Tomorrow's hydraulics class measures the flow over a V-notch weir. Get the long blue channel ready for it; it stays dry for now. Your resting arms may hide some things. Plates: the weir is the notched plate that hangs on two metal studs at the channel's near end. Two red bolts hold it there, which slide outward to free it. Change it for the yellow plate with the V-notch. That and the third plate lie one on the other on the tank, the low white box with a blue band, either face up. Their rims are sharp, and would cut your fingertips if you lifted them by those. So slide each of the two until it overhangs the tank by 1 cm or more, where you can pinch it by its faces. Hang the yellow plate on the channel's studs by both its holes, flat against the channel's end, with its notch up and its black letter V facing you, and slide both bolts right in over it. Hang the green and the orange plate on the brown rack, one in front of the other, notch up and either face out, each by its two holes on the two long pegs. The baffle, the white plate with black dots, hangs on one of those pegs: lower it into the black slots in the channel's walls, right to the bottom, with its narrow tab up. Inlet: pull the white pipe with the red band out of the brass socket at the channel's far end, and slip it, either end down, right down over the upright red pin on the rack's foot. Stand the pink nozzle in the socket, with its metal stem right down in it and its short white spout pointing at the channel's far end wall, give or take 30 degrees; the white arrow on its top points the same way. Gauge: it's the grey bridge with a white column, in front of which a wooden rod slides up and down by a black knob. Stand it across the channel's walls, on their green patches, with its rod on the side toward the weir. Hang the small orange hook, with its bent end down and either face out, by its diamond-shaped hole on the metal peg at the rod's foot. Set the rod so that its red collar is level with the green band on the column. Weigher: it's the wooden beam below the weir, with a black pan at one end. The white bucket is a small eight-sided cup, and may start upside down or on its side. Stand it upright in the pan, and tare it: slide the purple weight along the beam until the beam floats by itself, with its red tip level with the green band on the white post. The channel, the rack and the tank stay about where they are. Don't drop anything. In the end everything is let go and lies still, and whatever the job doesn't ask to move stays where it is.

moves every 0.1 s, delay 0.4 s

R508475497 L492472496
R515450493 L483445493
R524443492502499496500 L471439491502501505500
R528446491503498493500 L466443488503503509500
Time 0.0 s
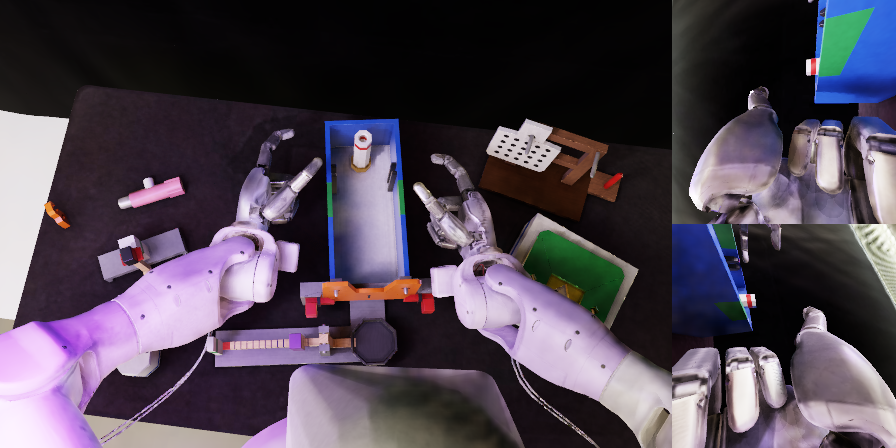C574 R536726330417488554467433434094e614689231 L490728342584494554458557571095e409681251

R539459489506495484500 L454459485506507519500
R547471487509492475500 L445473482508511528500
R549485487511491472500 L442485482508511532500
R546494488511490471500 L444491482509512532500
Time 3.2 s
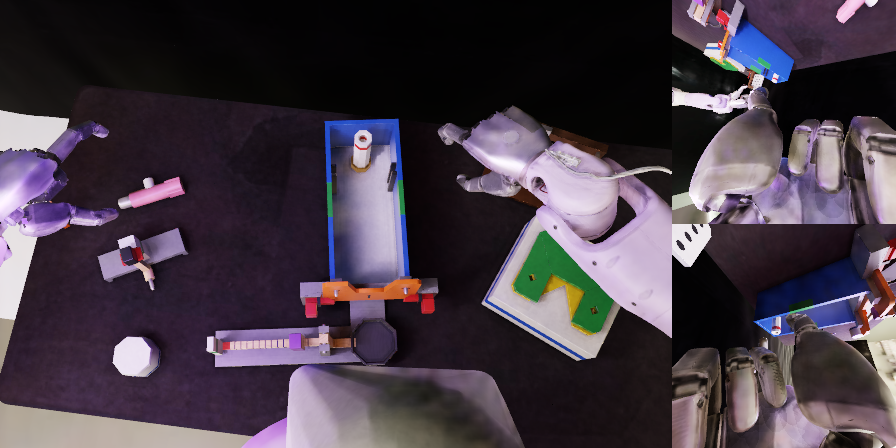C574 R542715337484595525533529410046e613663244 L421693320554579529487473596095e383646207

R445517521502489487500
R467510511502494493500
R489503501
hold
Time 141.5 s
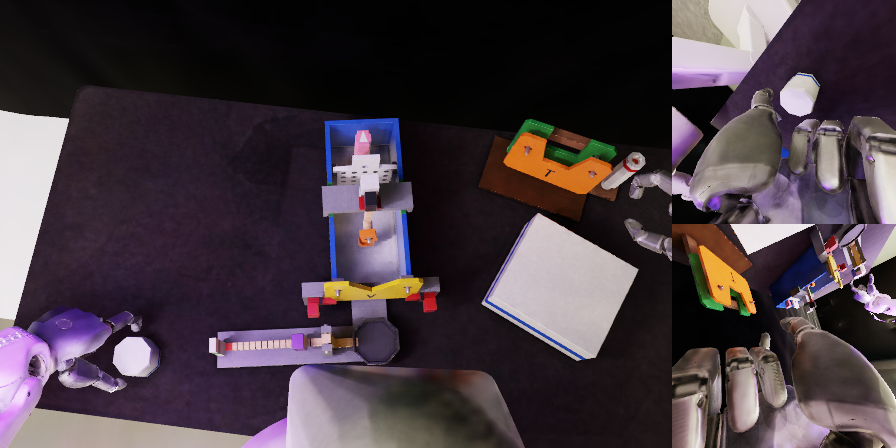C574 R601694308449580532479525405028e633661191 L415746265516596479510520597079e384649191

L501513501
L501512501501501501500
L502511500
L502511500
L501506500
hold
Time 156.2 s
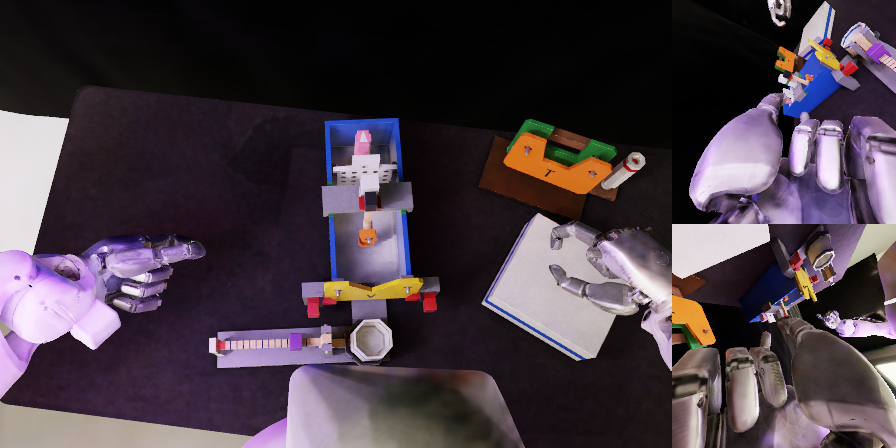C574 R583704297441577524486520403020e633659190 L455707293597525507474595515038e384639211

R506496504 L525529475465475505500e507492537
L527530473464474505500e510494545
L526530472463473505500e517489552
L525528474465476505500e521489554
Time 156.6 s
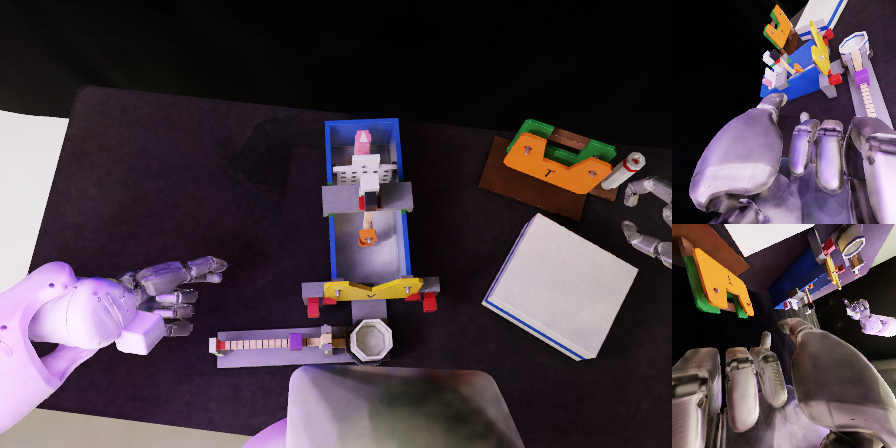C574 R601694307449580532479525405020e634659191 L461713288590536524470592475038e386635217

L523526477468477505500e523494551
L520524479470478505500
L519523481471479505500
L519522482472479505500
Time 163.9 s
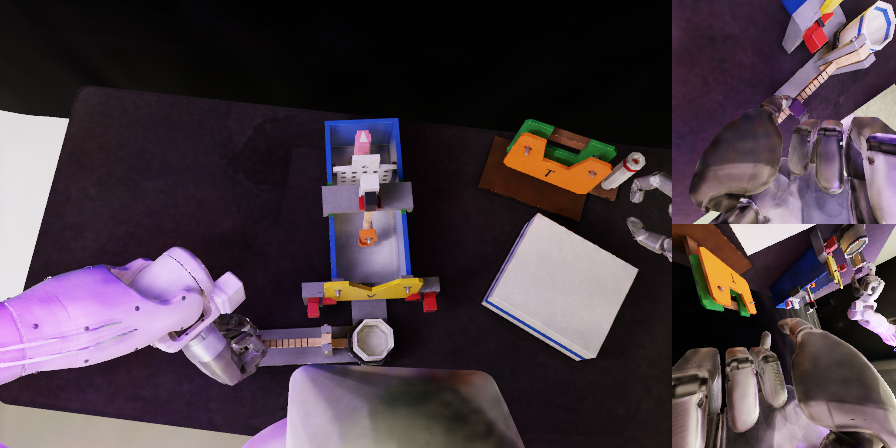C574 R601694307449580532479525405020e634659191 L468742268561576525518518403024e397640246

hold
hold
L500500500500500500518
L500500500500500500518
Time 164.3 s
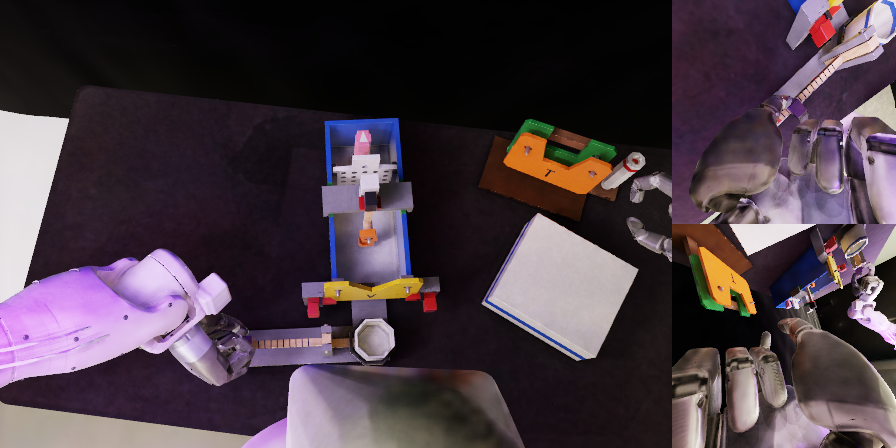C574 R601694307449580532479525405020e634659191 L465743268563574525519517403024e396640244

L500500500500500500511
hold
hold
hold
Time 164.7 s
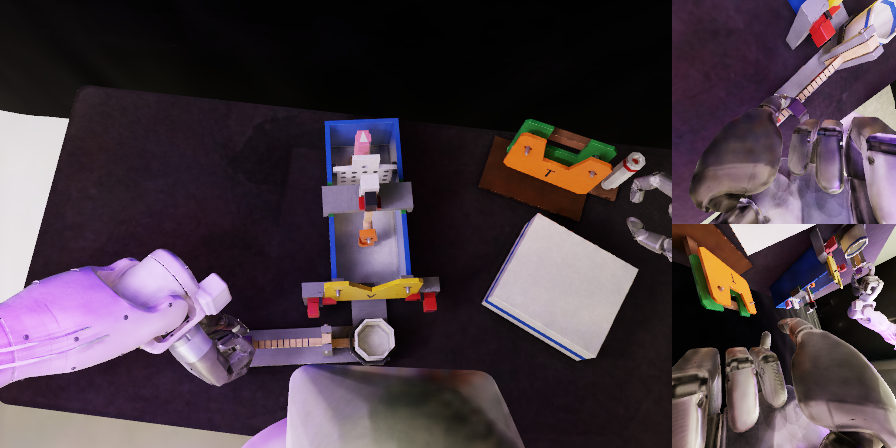C574 R601694307449580532479525405020e634659191 L465743268563574525519517403036e396640244

hold
hold
L501506500500500495500
L502511500501500490500
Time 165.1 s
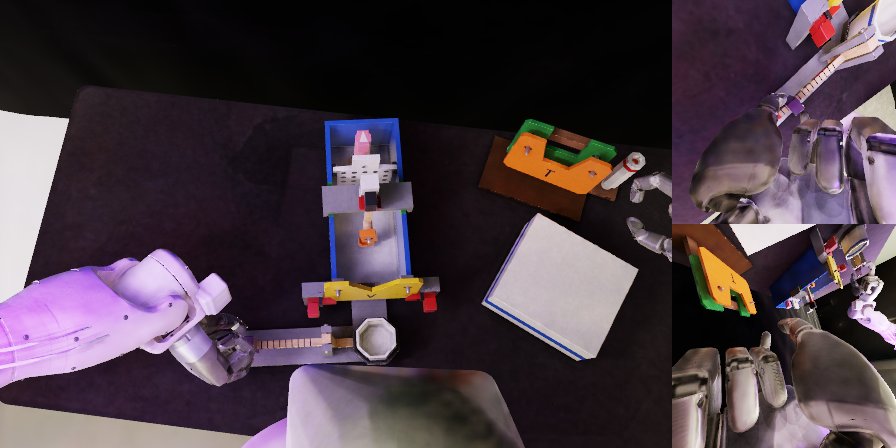C574 R601694307449580532479525405020e634659191 L465743268563574525519517403038e396641244

L501507500501500494500
hold
hold
hold
hold
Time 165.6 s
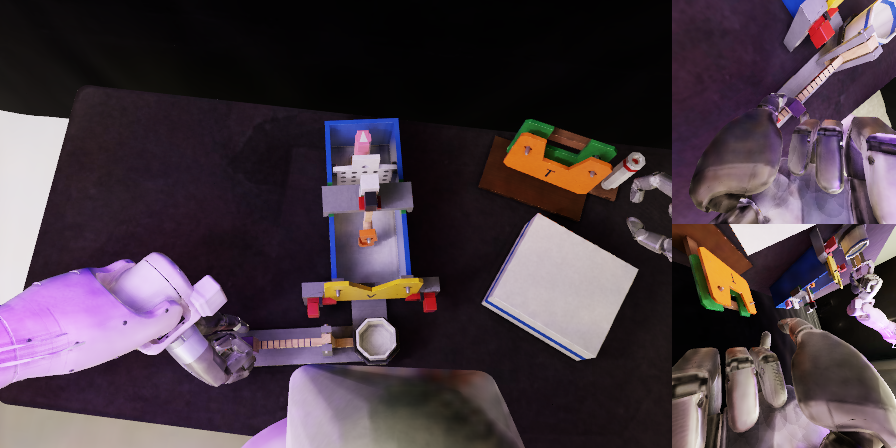C574 R601694307449580532479525405020e634659191 L466746268569568525520516403038e395642244

L500500500500500500478
L500500500500500500478
L500500500500500500490
L500500500500500500495
L500500500500500500495
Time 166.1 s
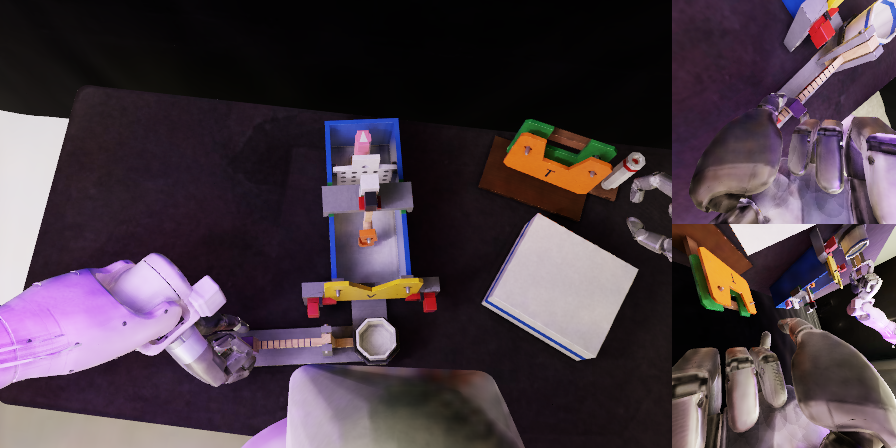C574 R601694307449580532479525405020e634659191 L466746268569568526520516403027e395643244

L500500500500500500495
L503498500499500502505
L505495500499500504500
L506494500500500505500
L507493500500500506500
L505496500499500503500
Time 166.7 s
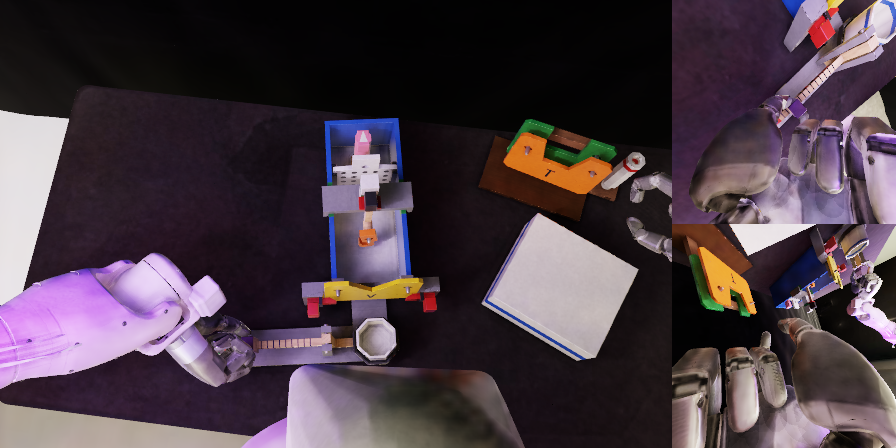C574 R601694307449580532479525405020e634659191 L466745268568569525520516403024e396642245

hold
hold
hold
hold
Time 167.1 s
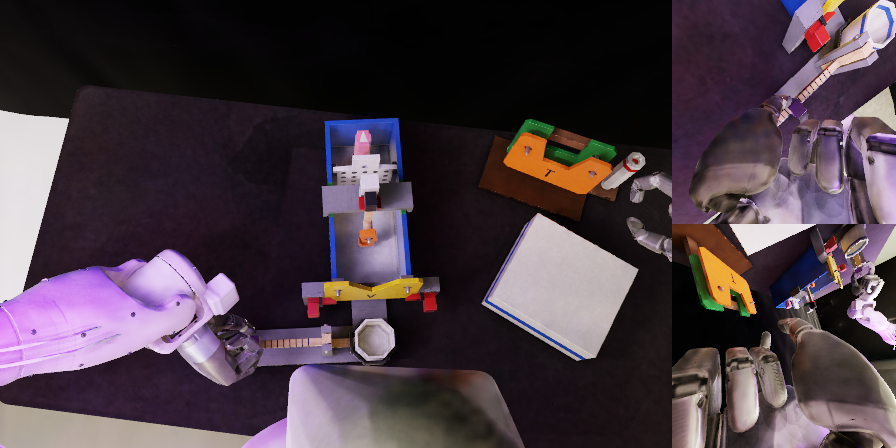C574 R601694307449580532479525405020e634659191 L469743268563574525519517403024e397641246

L500500500500500500518
L500499500500500500518
L500500500500500500511
hold
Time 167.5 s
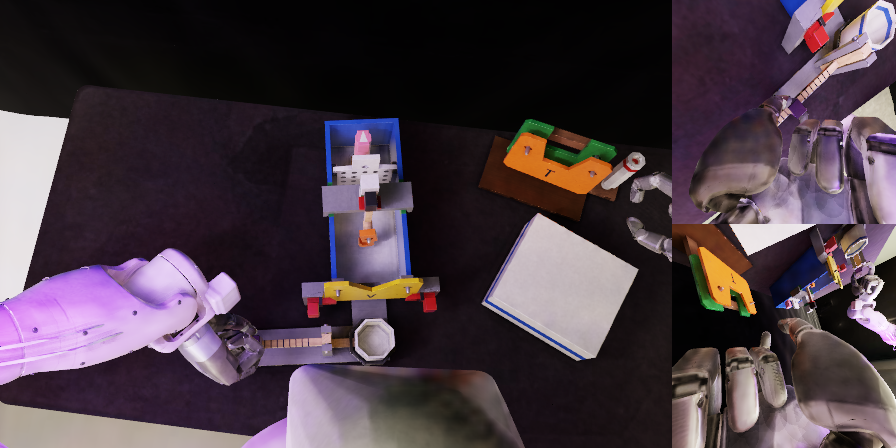C574 R601694307449580532479525405020e634659191 L469743268563574525519517403024e397641246

hold
hold
hold
L494493498
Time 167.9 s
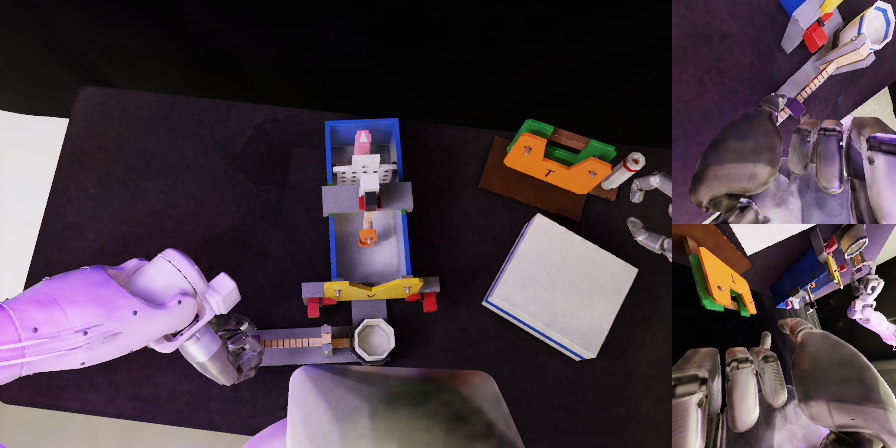C574 R601694307449580532479525405020e634659191 L469743268563574525519516403037e396640245

L488487496
L483480497502498502500
L480476499504496505500
L473466510512489512500
L467458519518483517500
L465453522521481519500e506451458
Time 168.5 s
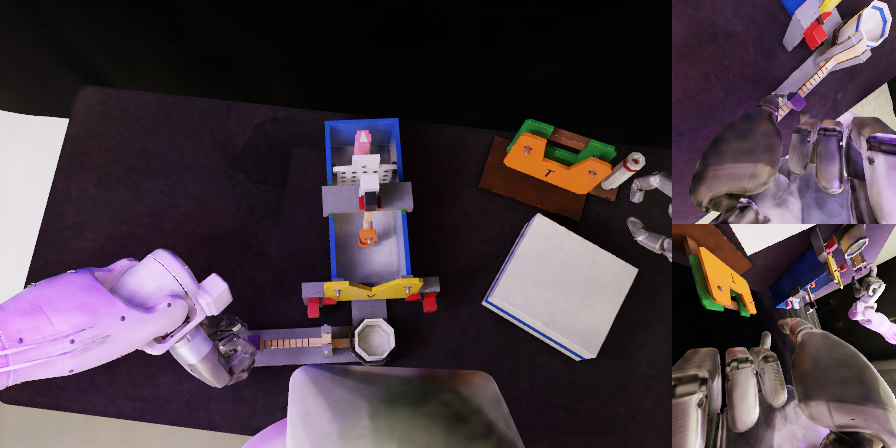C574 R601694307449580532479525405021e634659191 L464738267562574526520518404038e393637239

L464452522521481521500e521437468
L476471514512489513500
L493492504503498503500
hold
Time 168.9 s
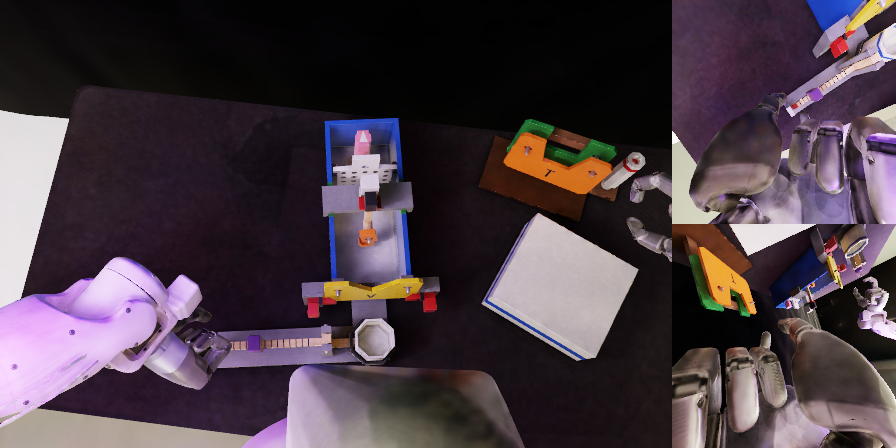C574 R601694307449580532479525405021e634659191 L452723273538575554533543416038e391625226

hold
hold
hold
hold
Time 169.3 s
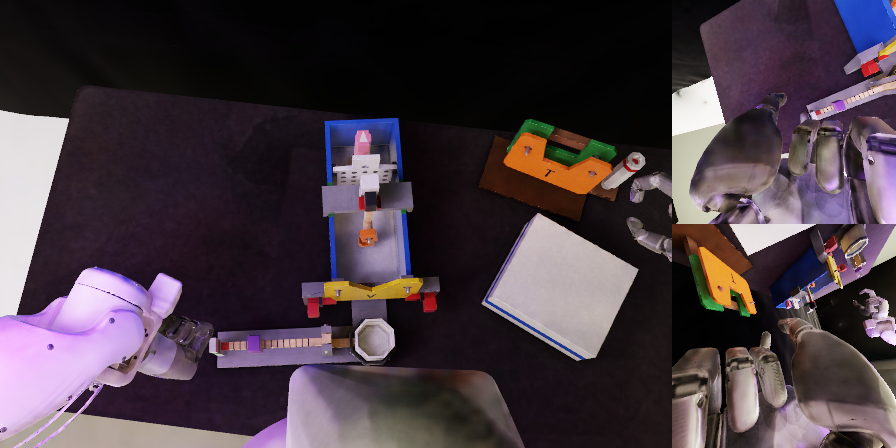C574 R601694307449580532479525405021e634659191 L446716277524572565535556425038e395613220

hold
hold
hold
hold
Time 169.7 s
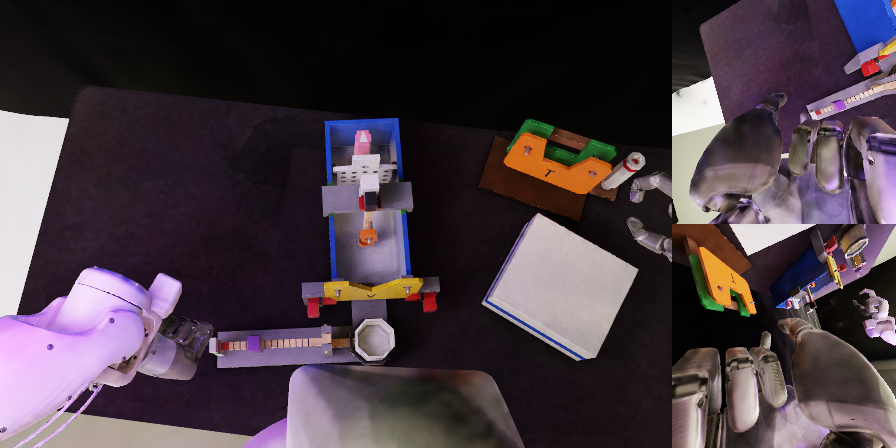C574 R601694307449580532479525405021e634659191 L446716277524572564535556424038e395613220

hold
hold
hold
hold
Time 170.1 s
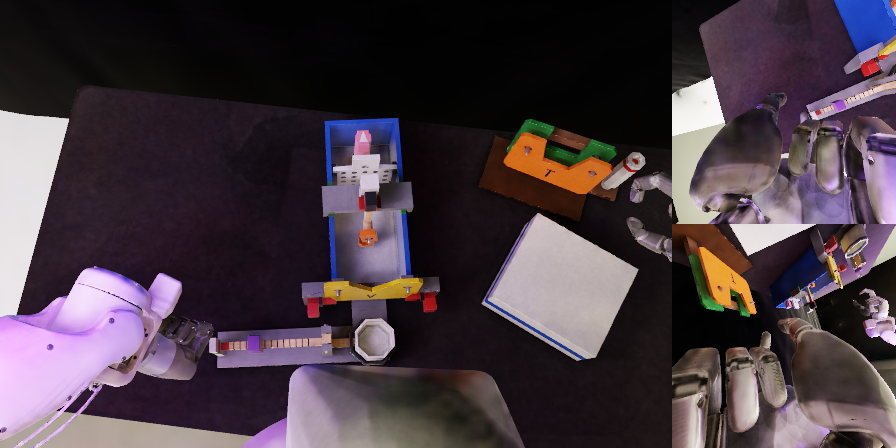C574 R601694307449580532479525405021e634659191 L446716277524572564535556424038e395613219

done
